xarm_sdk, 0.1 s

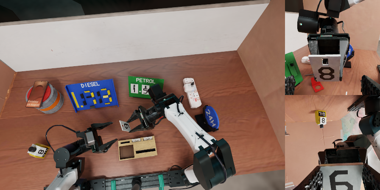R 233 -2 214, -25 88 -40, -97 -26 2, 44. L 208 72 248, 28 -95 13, -96 -28 0, 70. Camera 49 -50 878, 45 -3 -89, -10 -99 -2
right.set_servo_cartesian([233.2, -2.4, 214.0, 176.7, 66.1, -77.9])
right.set_gripper_position(389)
left.set_servo_cartesian([207.9, 71.7, 248.4, 0.8, -82.4, 105.7])
left.set_gripper_position(619)

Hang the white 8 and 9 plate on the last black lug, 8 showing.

right.set_servo_cartesian([227.3, 2.4, 230.2, 179.4, 67.8, -74.5])
right.set_gripper_position(289)
left.set_servo_cartesian([208.1, 71.7, 248.3, 1.0, -82.4, 105.5])
left.set_gripper_position(624)
